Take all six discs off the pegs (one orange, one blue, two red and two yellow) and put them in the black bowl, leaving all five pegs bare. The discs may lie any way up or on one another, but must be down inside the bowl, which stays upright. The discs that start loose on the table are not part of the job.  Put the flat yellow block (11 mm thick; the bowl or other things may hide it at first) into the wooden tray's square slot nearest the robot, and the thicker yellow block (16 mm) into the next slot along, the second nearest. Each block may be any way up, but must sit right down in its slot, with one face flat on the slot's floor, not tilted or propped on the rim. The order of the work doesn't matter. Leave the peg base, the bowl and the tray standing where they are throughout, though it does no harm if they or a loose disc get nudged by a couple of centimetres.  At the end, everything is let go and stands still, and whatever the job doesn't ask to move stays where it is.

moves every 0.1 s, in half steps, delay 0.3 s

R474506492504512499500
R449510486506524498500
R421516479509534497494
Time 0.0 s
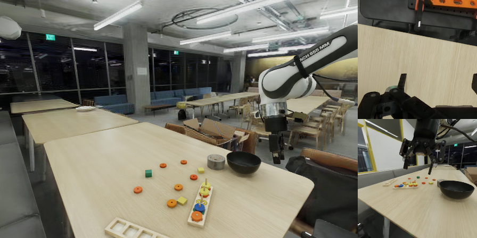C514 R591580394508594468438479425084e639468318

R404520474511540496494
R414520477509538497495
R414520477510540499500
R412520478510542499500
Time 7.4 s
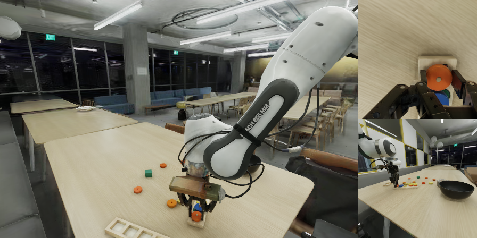C514 R513617373500600499405500532036e598478337

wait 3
R507488495499500498490
R512476492499500496490
R512444492
R512412492
R512420492
R511438490
R512466485495500498490
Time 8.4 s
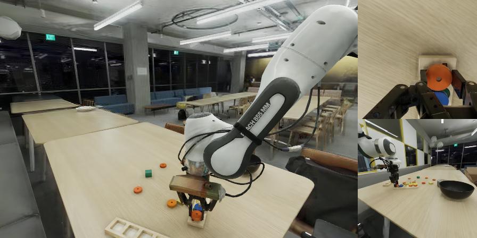C514 R514615373500600500405500532036e599477336

R511486483492500496490
R511494483492500496490
R509494484492500496490
R509494484492500496490
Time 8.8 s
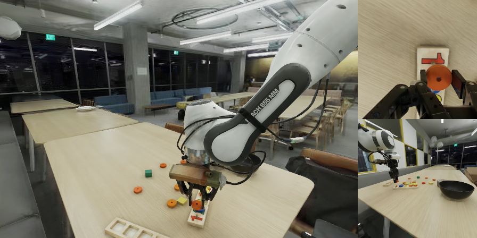C514 R514607374500600502405500532036e603474333

R507492485493500498490
R507492485493500498490
R507492485493500498490
R507492485493500498490
R507492485493500498490
R508492487493500498490
R507492489
R504492492
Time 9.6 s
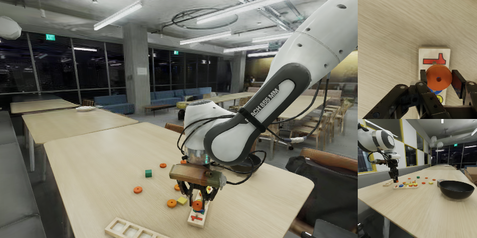C514 R514607373501600501406500533036e603474333

R504492494
R502494495
R502492495
R502492495
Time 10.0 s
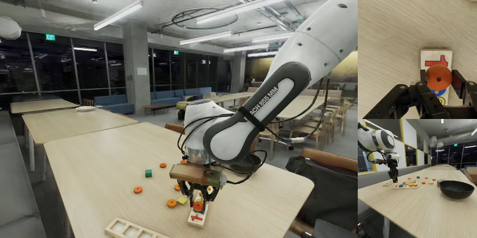C514 R515607372501600499406501533036e604474333

R502494495
R502494495
R502494495
R502494495
R502494495
R502494495
R501494497
R502496499
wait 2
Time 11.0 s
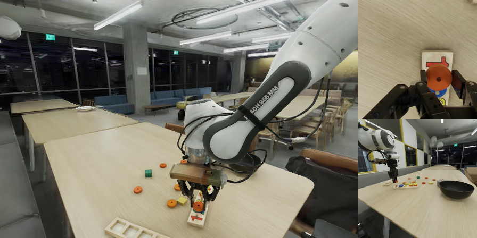C514 R515606372502600499405502533036e604474333

hold
R507476508
R512450517
R528442539
R541444562
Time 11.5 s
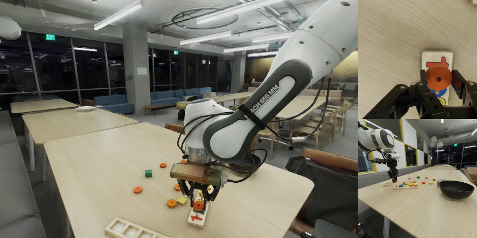C514 R515606372502600498405502532036e605474332

R550456570
R557474578
R559490579
R558500575
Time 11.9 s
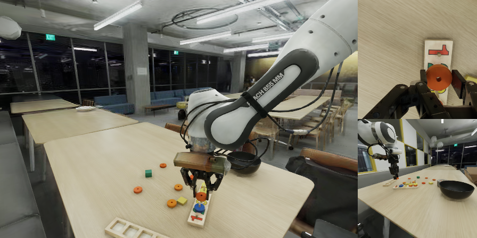C514 R518598376502600498405502532036e609472330

R560504574
R562506576
R561504572
R562504574
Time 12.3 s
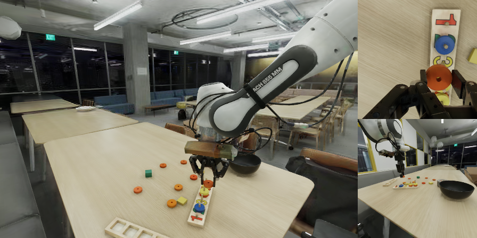C514 R526595388502600498405502532036e612471331

R562504576
R559504573
R559504577
R557504580503500501490
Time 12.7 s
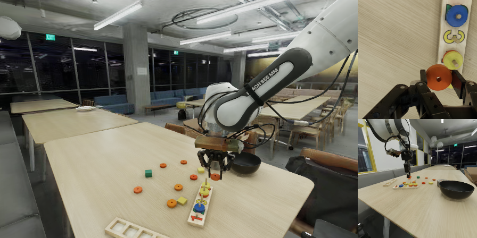C514 R535596399502600498405502532036e613471333

R553502579
R550504584
R549506587
R547508587
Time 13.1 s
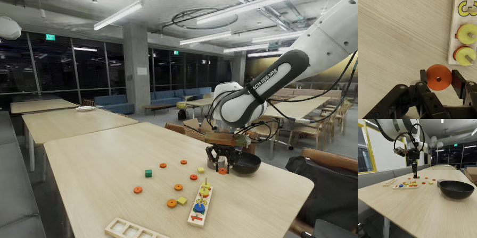C514 R544595410502600498405502532036e615471335

R549512591
R549514593
R549514591
R549514591
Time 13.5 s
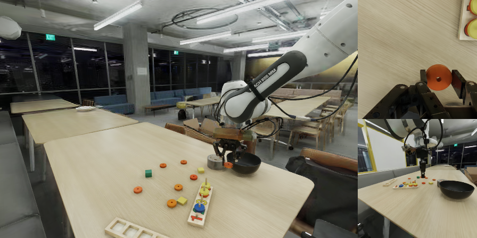C514 R553594420501600499405501532036e616472337

R549512593500500500490
R549512591
R551512592
R554514594
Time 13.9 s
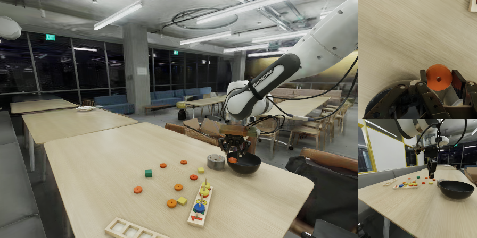C514 R561594432500600499405500532036e616473341

R552514590
R553524592
R551532592
R550538589
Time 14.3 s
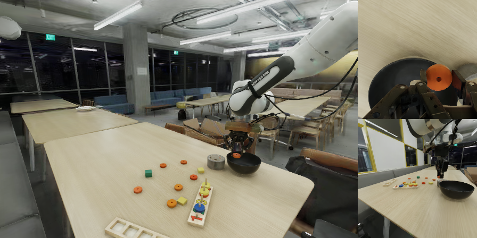C514 R569594443499600500405500532036e615475346

R540556577
R530566562
R522570550
R515566543
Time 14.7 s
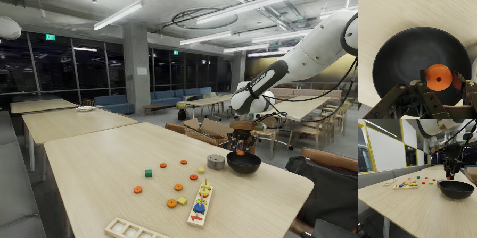C514 R577596454499600499405499532036e614478352

R513556542
R509548537
R507542533
R504538530
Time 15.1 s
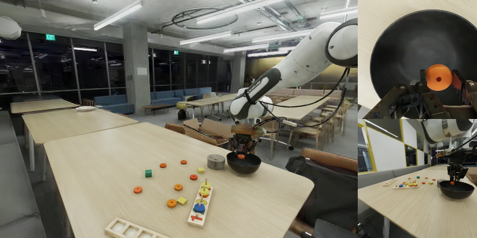C514 R580604457500600497405501532036e612482358

R505536528
R505534526
R505536526
R504532524
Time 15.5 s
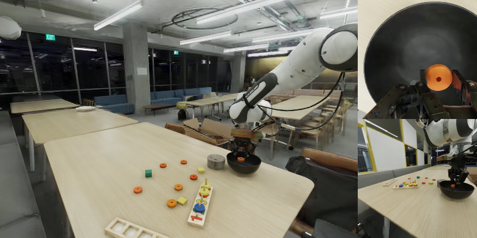C514 R580608459500600497405501532036e611484361

R504526524506502500514
R504520524506500500513
R506518523504500501513
R505516521504500501508
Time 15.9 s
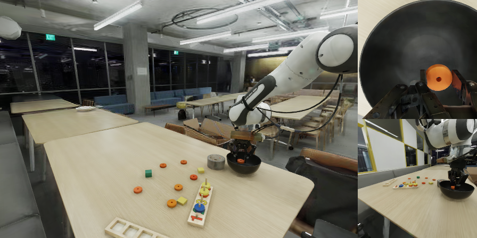C514 R580611459500600497405501532036e610485362

R505516521
R505516521
R505516521
R505516521
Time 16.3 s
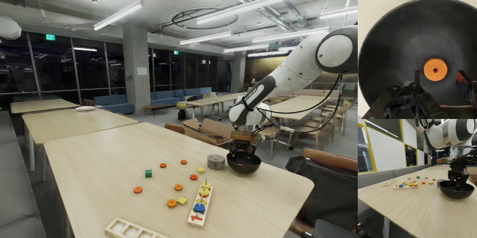C514 R580611459500600497405501532049e610485362

R505516520
R503512514
R501506508
R499502504
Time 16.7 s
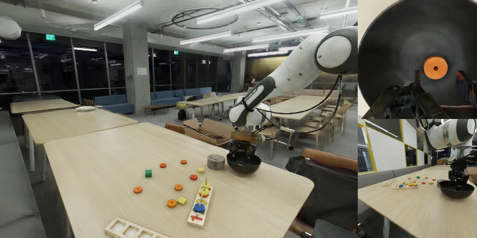C514 R581612460499600498405500532049e610485363

hold
hold
hold
R498472501
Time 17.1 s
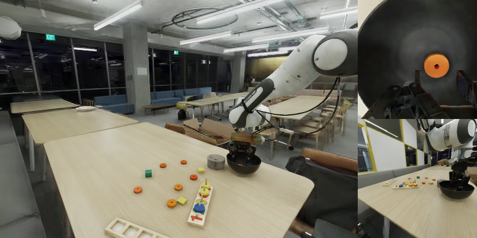C514 R581613461500600499405500532049e610486364

R497446497
R481414477
R470390451
R457402424
R451424407
R456454399498504494500
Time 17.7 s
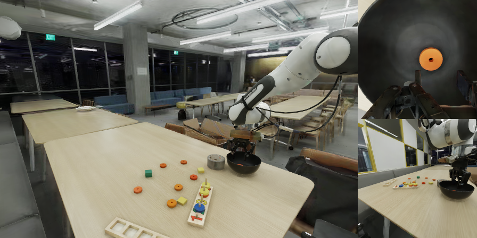C514 R579608463498600500405498532049e610485362

R459478394497504492505
R461490393497504492505
R463494399497504492500
R463492401500504494500
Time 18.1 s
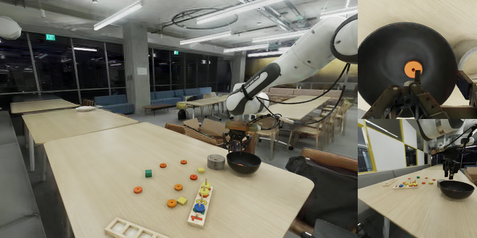C514 R569597455497600500405497531050e612479354

R462492403502502495500
R463490407502502495500
R461492406502502495500
R461492406504504494500
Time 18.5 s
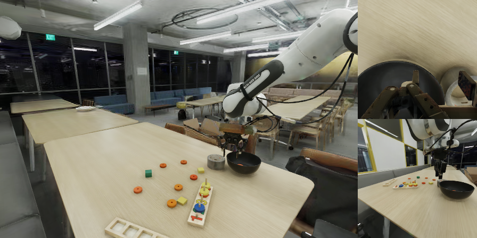C514 R560597442498600498405499531054e611477349

R462492409505504496500
R460492410505504496506
R460492410505504496506
R463492413505502496505
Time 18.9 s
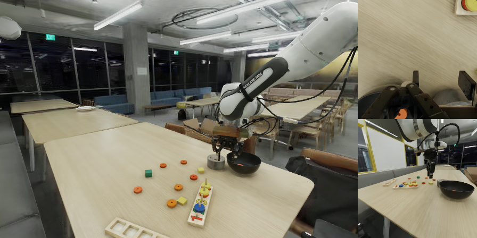C514 R552597431498600497405499531054e611475344

R462494414505502496500
R461494412505504496500
R464494415505504496500
R462494416505504496500
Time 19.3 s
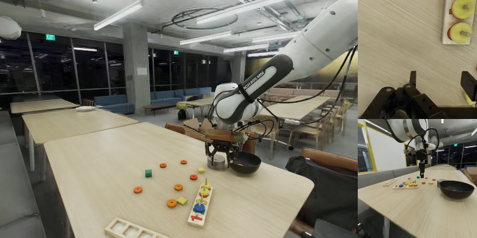C514 R543597419498600497405499531061e611474340

R462494416505502496500
R463494420505502496500
R463496418505502496500
R463498418506504498500
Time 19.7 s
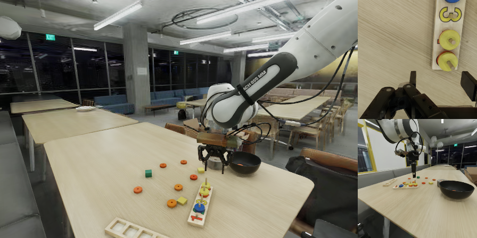C514 R534597408499600497405500531061e610473337

R466498421506504498500
R467514425506504498500
R469528428507504495500
R473538435507502495500
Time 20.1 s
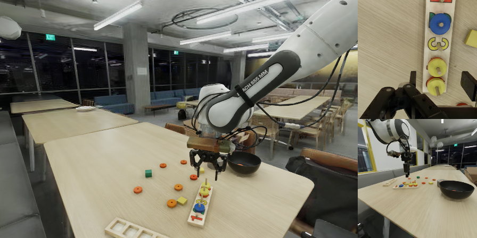C514 R525597396498600497405500531061e609473335

R481558452505502496500
R491568469505502496500
R500568483505504496500
R505562490505504496500
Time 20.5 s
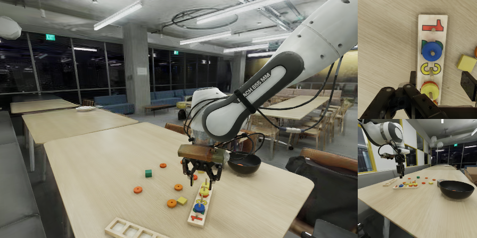C514 R518600386498600497405499531061e606474334

R505550490505502496500
R506538492
R508530493
R509524495
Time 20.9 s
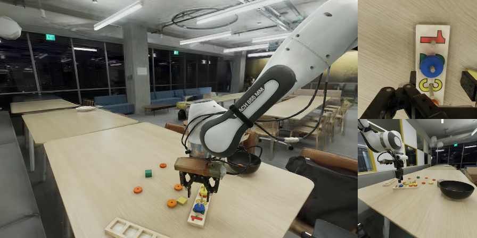C514 R516609383499600497405500532061e602476336

R509522495
R511522494
R511522494
R511518496
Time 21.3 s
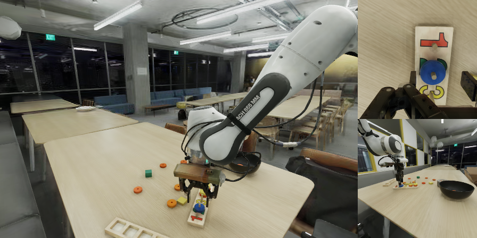C514 R516614383499600497405500532061e599477338

R511514496
R511508496506502498500
R511504496506502498500
R513502495506502498500
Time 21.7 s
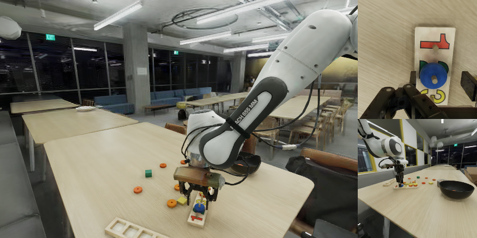C514 R516616383499600497405500532061e598478339

R513502495506502498500
R513502495505502496500
R515502495505502496500
R515502495
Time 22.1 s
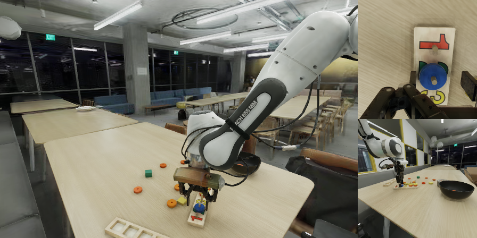C514 R515617383499600497405500532061e597479339

R515502495
R515502495
R515502495
R513500494
R509498495
R505496496
R504494499
R503492501
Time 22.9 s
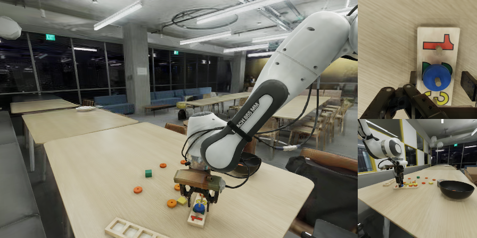C514 R517618383500600499405501532061e597479339

R503492501
R503494501
R503494501
R502496499
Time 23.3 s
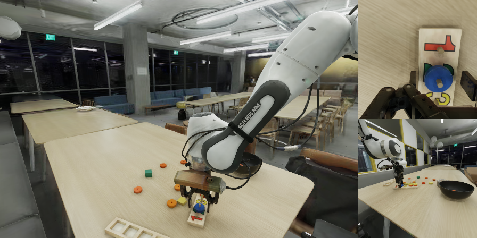C514 R517618382501600500405501533061e597478338

R502496499
R502496499
R500496500
R501494502
R501496502
R500496500
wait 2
R502496499500500500460
R502496499500500500460
R502498499500500500460
R502498499500500500460
R500498500500500500460
R500498500500500500464
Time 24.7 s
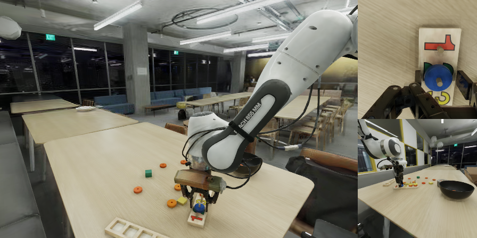C514 R517617382500600500405500533045e598478338

R500498500500500500464
R501498502500500500464
hold
hold
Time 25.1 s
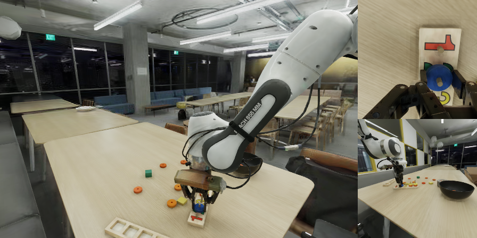C514 R517617382500600500405500533036e598478338

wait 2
R505486496497500499490
R512476492497500497490
R512458492
R511446490
R509438490
R507434491
R507452489
R504472488495500498490
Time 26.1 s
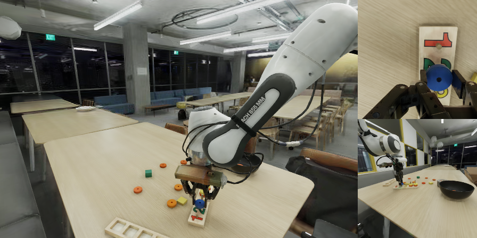C514 R517612383500600500406500533036e601476336

R502490489495500498490
R502500487492500496490
R502502489492500496490
R502502489492500496490
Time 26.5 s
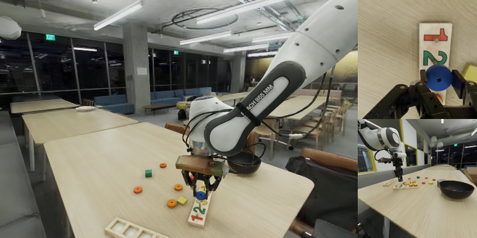C514 R518605383500600501406500533036e605474334

R500502489495500498490
R499502490495500498490
R499502490495500498490
R499502490495500498490
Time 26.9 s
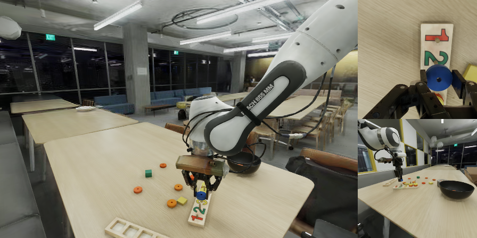C514 R518605383501600501406501533036e605474333

R499502492495500498490
R499502492495500498490
R499500492
R497500492
R497500492
R497500492
R497500492
R497500492
R496500495
R494500496
R493498498
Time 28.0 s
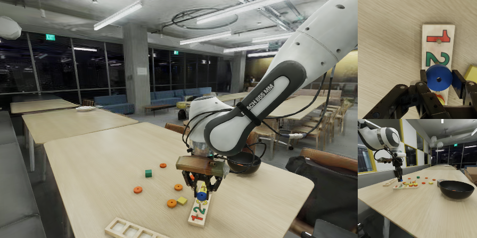C514 R519605382502600500406502533036e605474333

R494498500
R494498500
R501474510
R509450520
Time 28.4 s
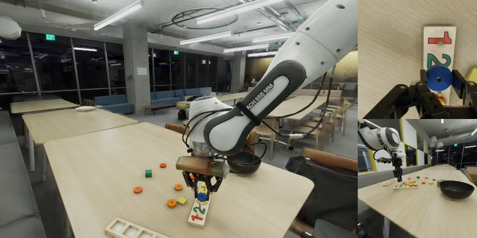C514 R519605381502600500406502533036e605474333

R527444541
R545446563
R557458573
R564476579
R565488577
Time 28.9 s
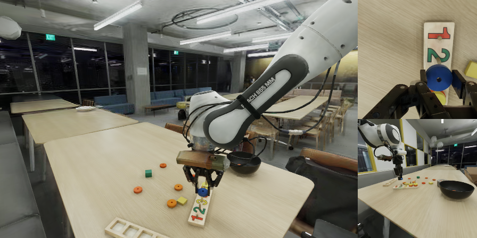C514 R520600384503600499406503533036e607473333

R564496575
R566500572
R566500572
R566500572499498503490
